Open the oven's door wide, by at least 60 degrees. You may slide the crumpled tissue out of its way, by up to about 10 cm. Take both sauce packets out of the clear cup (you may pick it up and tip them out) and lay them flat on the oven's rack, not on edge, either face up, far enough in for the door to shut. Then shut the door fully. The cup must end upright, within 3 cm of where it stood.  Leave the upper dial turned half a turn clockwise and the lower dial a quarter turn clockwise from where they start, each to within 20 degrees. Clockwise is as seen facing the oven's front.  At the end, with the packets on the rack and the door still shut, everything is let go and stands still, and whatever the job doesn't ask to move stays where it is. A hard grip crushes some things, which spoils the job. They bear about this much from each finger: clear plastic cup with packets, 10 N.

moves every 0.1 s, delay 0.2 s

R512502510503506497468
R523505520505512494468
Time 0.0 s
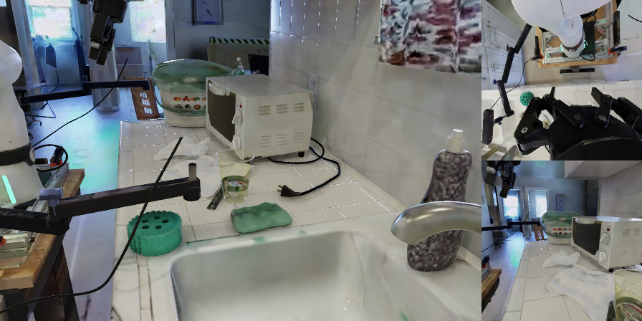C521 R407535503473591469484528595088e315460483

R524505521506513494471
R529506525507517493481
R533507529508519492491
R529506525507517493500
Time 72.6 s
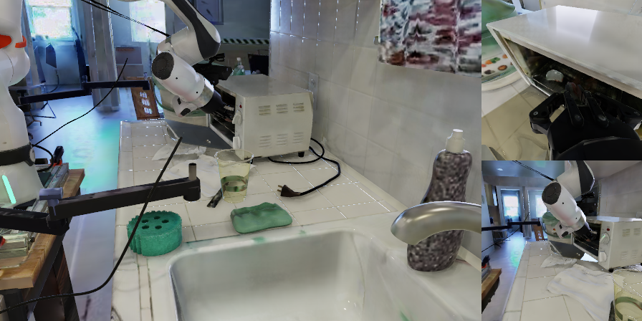C521 R493585563548557567581501442024e392463497

R507495510
R504497507
R503499506
R502499505
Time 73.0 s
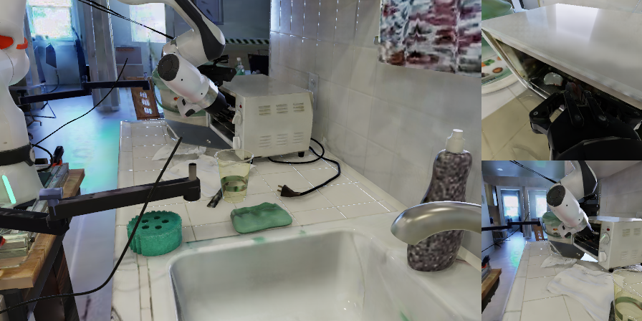C521 R495587566547557567581501442024e395465498

R501498504
R500498504
R499498503
R498498503
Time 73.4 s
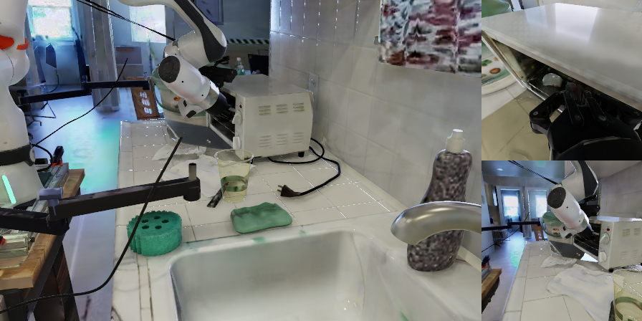C521 R496587566548556567581500442025e396466498

R498498503
R498498503
R498498502
R498498502
R498498502
R499498501
R499498501
R499498500
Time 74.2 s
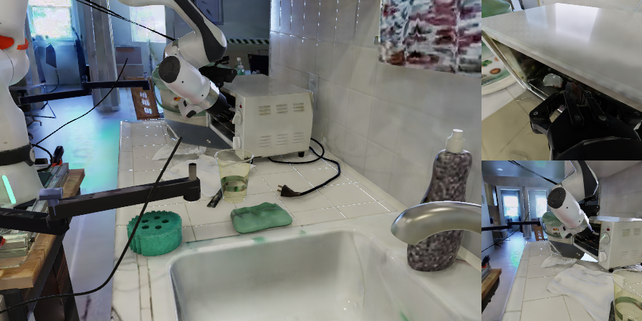C521 R496587567548556567581500442025e396466498

R499498500
R500498500
R499498500
R500498500
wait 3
R500498499
R500498499
R500498499
R500498499
hold
hold
R499498499500500500522
R499498499500500500522
R499497499500500500522
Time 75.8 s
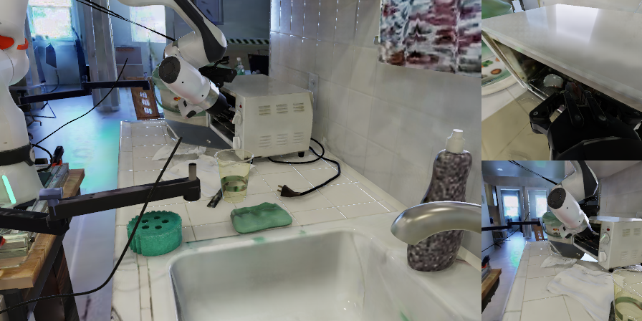C521 R496587567548556568581501442025e396466498

R499495499500500500513
R495491494
R491486488
R483484477
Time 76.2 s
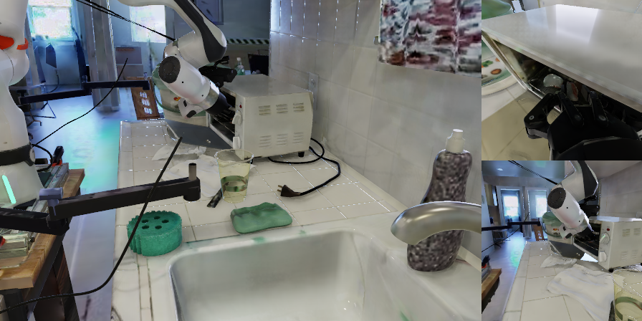C521 R496587567548556568581500442047e396466498

R476482468500499500500
R471482461
R467484458500494501500
R464486458500490502500
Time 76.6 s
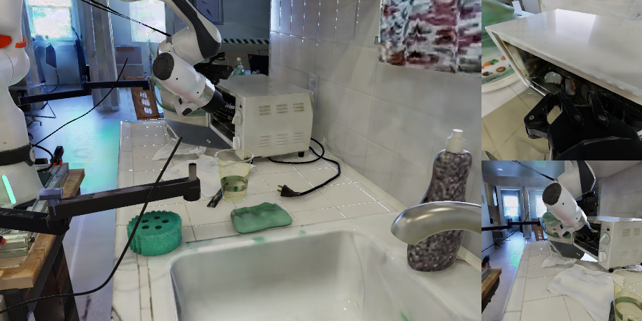C521 R493583561549555567581499442047e391463497

R463488459500488502500
R464490459501488501460
R464492459501488501460
R465494460501488501460
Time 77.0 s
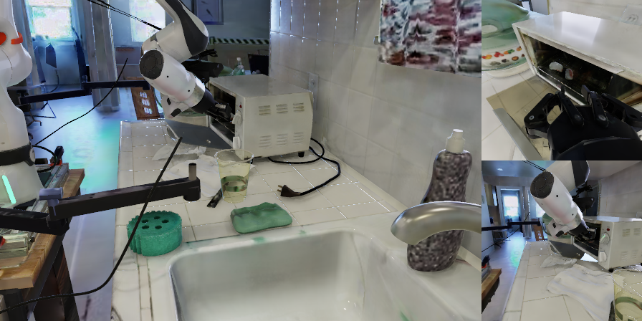C521 R484580549543555572586499449045e382458493

R467496459503490500468
R469497459504492500478
R471499459505493499488
R472500458505494497500
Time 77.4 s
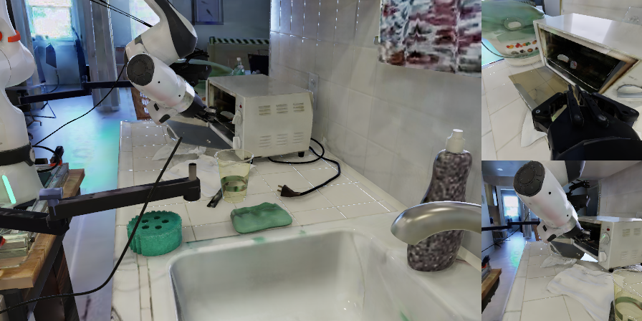C521 R475579537535552578591501458008e376455490

R473502457505494496500
R474503457505494496500
R474505457504494496500
R475508457504494496500
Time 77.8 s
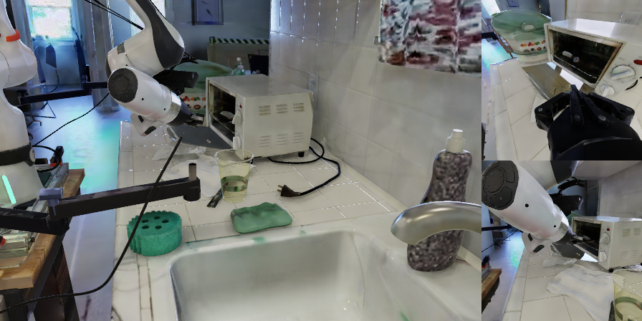C521 R466579525532546583593503463000e374455486

R479510463503494496500
R482522470502493497500
R484535477500492498500
R487546485498491500500
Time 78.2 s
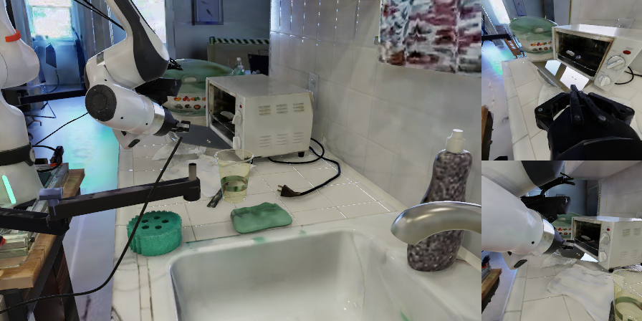C521 R458579513531540586594501466000e374455482

R490551490497490500500
R497540493497491500500
R507531502497493500500
R514523508497495499500
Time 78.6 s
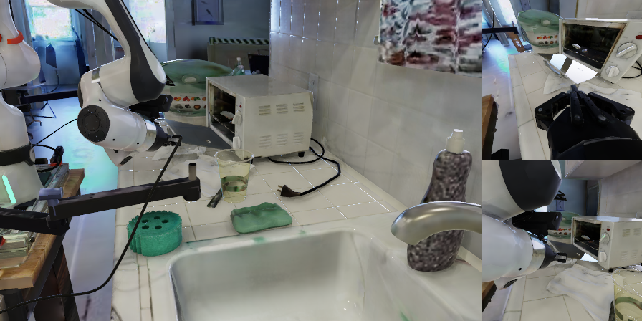C521 R452589510526540588596501471000e381458478

R516518512497496499500
R517515514496496499500
R518514513496498499500
R518514511496499499500
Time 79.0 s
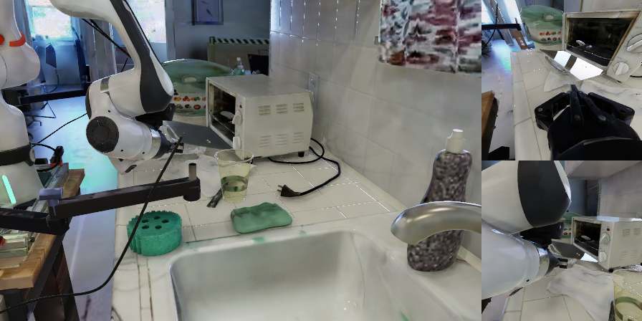C521 R452593513522539589597502475000e386460476

R517513509496500499500
R516513507496500499500
R516513506496500499500
R516513506496500500500
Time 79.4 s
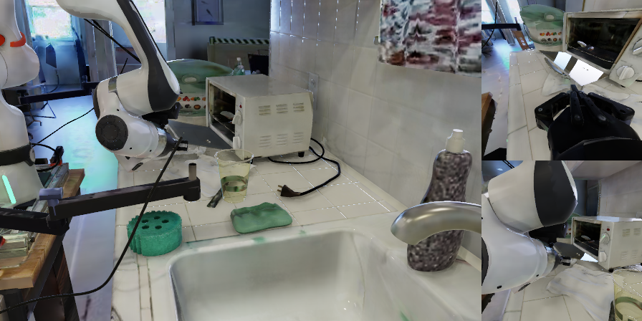C521 R454593517521539590597501477000e388461477

R516514506496500500500
R516513504496500500500
R515512502497500500500
R514511500497500500500
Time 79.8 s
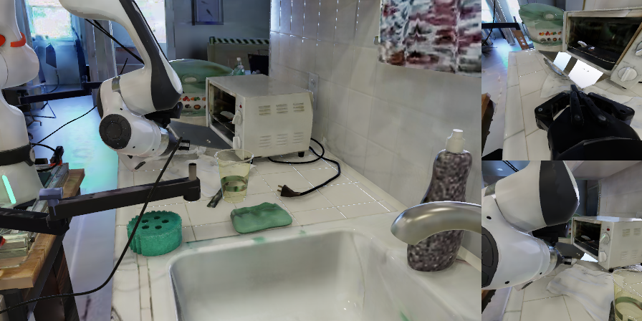C521 R455593519521540589597501477000e388461478

R514510499497501500500
R513510499497501499500
R513510500497501499500
R511509500
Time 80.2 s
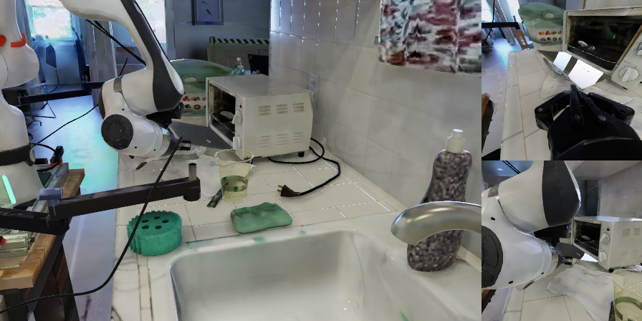C521 R456594519521540589597501477000e389461478

R508507500
R505504500
R501502499
R498501499
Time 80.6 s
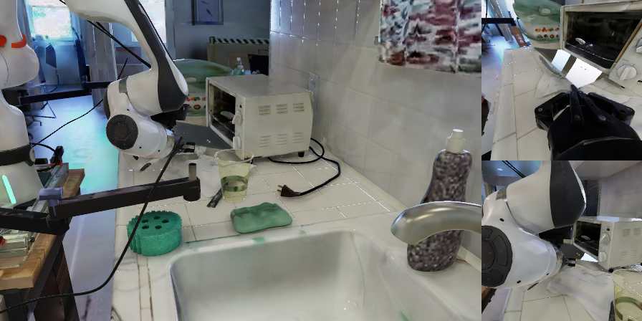C521 R459596520521542588597500476000e391462478

R497500499
R497500499
R497499500
R497499500
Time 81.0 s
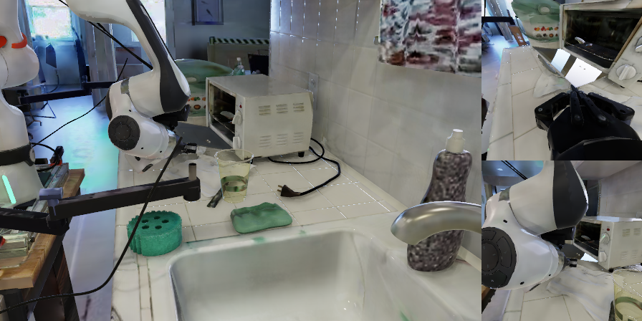C521 R460596519521542588597500476000e392463478

R497499500
R497499500
R498499499
hold
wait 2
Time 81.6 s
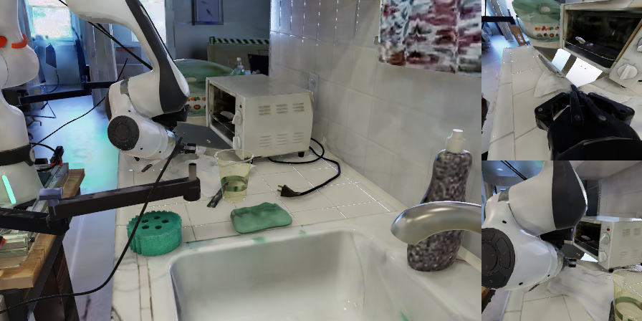C521 R459597520521542588597500477000e391463478

hold
hold
hold
hold
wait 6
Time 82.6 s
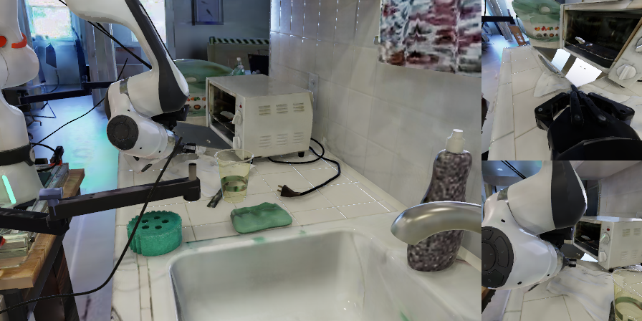C521 R459596519522542588597500476000e391463478

hold
R505483503501503500500
R511465505503506500500
R518451509506513499500
R524440513508518499500
R530437519510521497500
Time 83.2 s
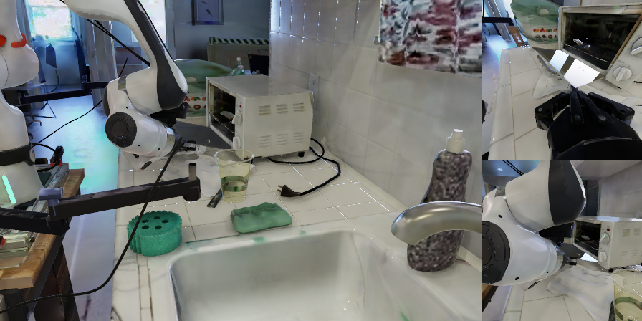C521 R460594519525541588596499473000e388461479

R533438522511522496500
R538445524509522492500
R542452524507521490500
R543461524503519487500
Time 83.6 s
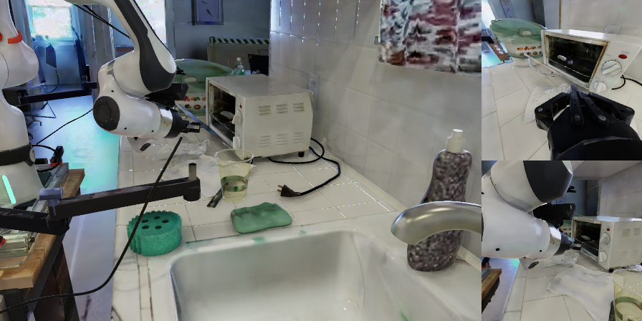C521 R469579522545532583588497453000e379456483

R541469522501515486500
R535477518499512487500
R531483515499510488500
R530488513498508490500
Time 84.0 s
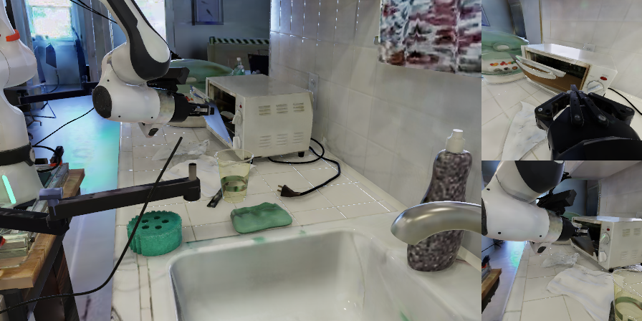C521 R480569528564523573577489437000e373454488

R528490512498507492500
R524493510499504494500
R523495510499503495500
R522497510499503496500
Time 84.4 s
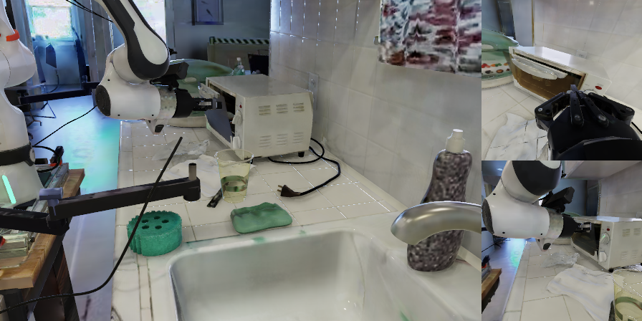C521 R486566530572518567569481430000e373454489

R523499510499503496500
R523501511499503497500
R522502511499503497500
R521503511500502498500
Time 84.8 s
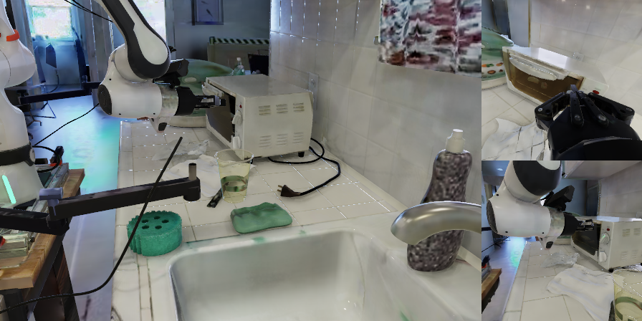C521 R488564530575516564566477428000e373455490

R520503511
R518503510
R516503509
R515504508
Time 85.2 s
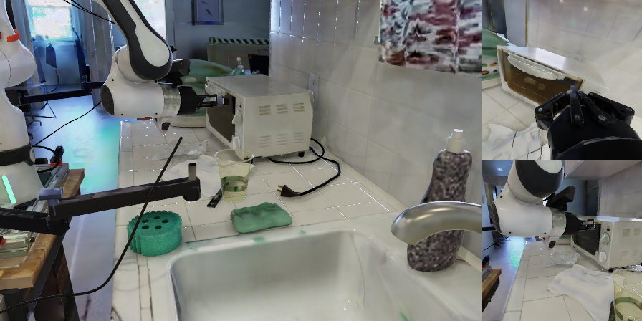C521 R490564531577514562563475427000e374455490

R514504508
R512504507
R508504506
R504504503
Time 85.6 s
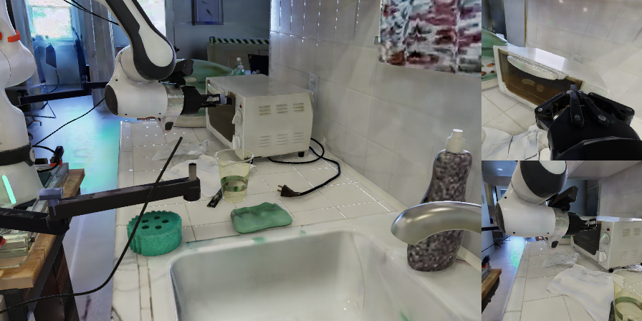C521 R493563532577514562563475427000e376455490

R504502503
R504502503
R504502503
R494504492498501499531
R484505480496501498531
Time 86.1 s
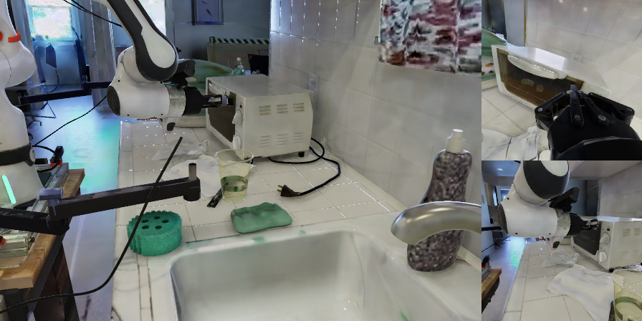C521 R493564533577514562563475427000e377456490

R484505478496501498528
R485507473491503496518
R485510471486504494509
R486512471481504492500
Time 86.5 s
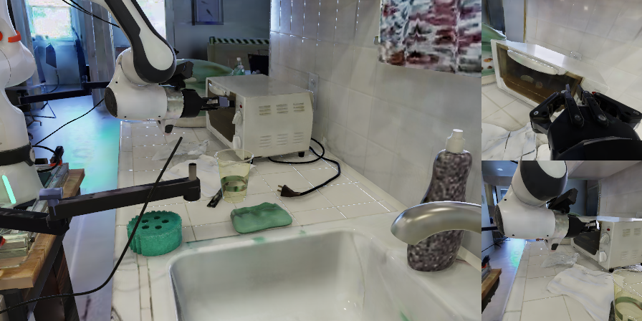C521 R492566530578515561562471427027e377456489

R488514470479505491500
R489514470477506490500
R490514470477506490500
R490510477483504493500
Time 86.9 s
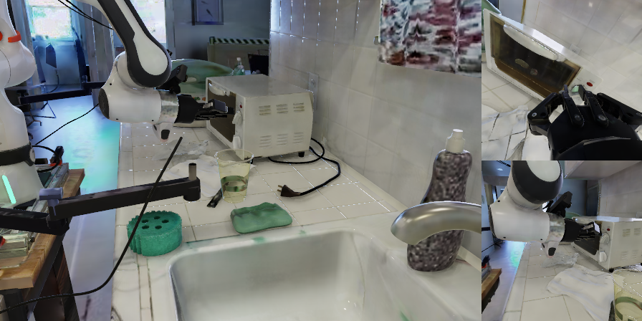C521 R492571524582520554557454432032e377456489

R491506484472498486500
R492502488460492478500
R492501491448488471500
R491500492443486468500
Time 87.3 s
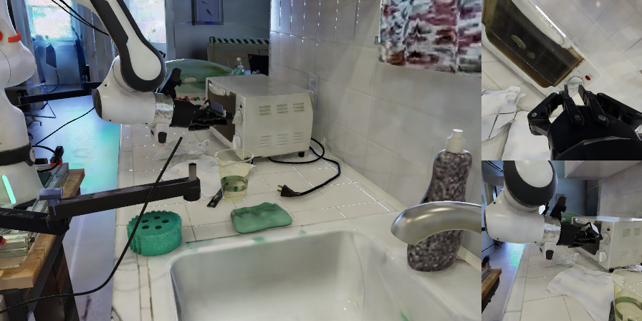C521 R491573519585523548549432445032e377456489

R491500493440485467500
R491500494440484466500
R491499495439484466500
R491499495439484465500
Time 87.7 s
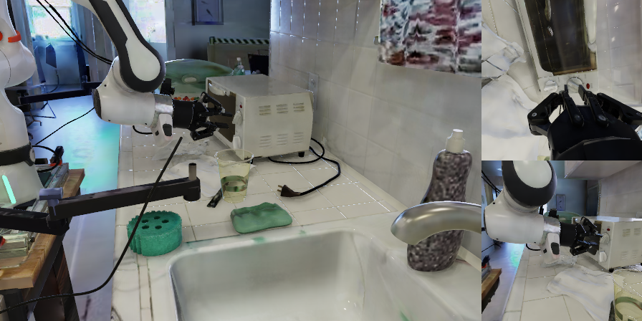C521 R492574518585523547527404500032e377456489

R490499496439484465500
R490498496439484465500
R496498498457488475500
R501497500475493484500
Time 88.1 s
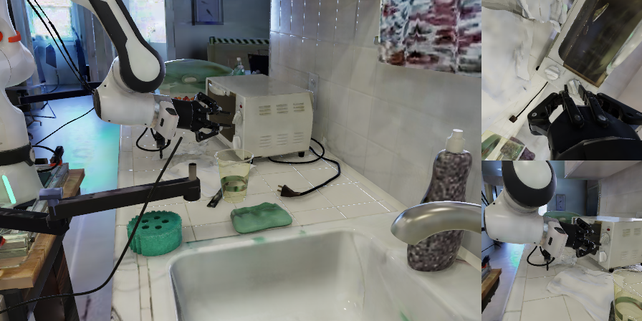C521 R492574518585524546490420559032e377456489

R501497499489497492500
R505497500495498495500
R506498500498499497500
R507499500
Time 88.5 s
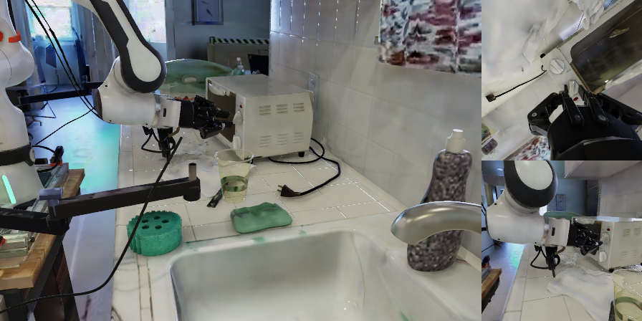C521 R492574519585524546474442577032e378456489

R506500500
R506500499
R506500499
R505500498
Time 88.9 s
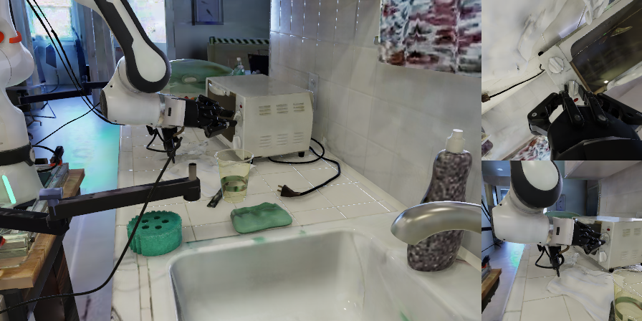C521 R495574520585523547473443577032e380457489

R502500497
R500501496
R499500496
R499500496
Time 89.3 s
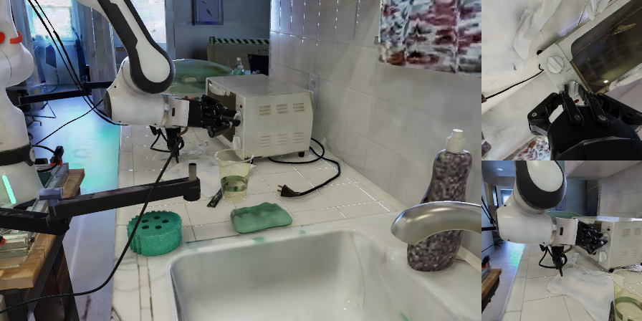C521 R497574521585523547472443577032e381457489

R499500496
R499500496
R499500496
R499500497
R498500498
R498500499
R498500500
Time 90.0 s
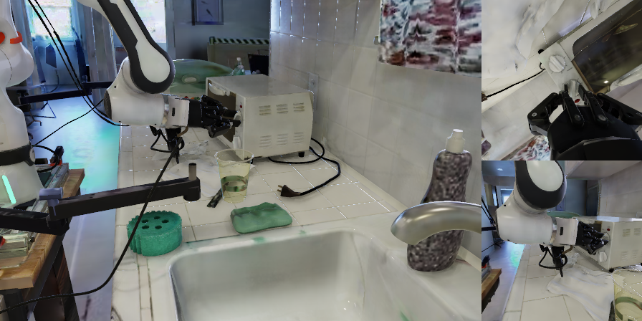C521 R497574520585523547472444578032e381457489

R498500500
R498500500
R498500500
R498500500
R498500500
R498500500
R498500500
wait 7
R499498500500500499469
R499498500500500499469
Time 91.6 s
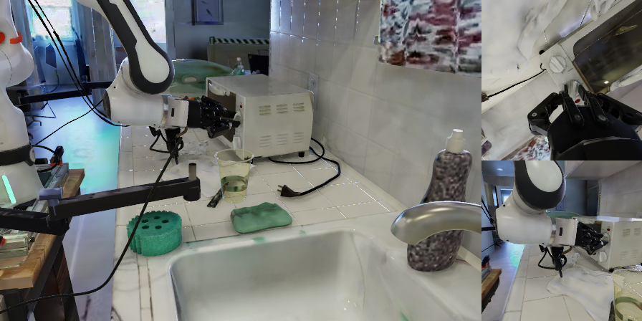C521 R497574520585523547473444578032e381457489

R499498500500500499473
R500498500500500499483
R500499499500500500489
R500499499500500500489
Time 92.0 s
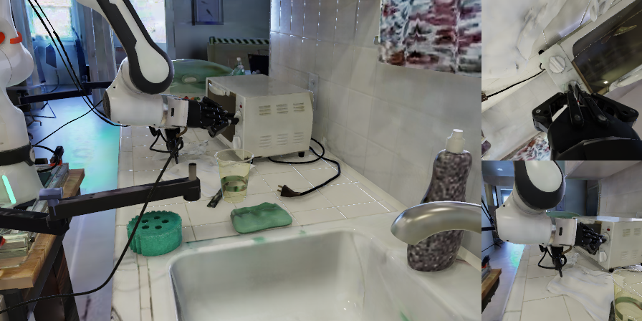C521 R497574520585523547472444578012e381457489

R500499499500500500489
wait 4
R500499499520505511490
R500499499539511521490
R500499499555515530490
R500499498564517535490
R501500498567518537490
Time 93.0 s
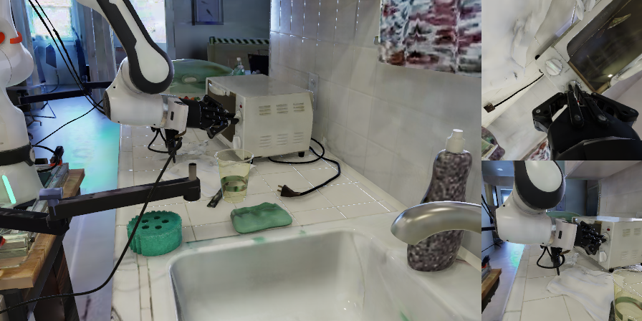C521 R497574520585523547483427566011e381457489

R501500498569519539490
R501501497570519540490
R501501497571519541490
R501502497572519541490
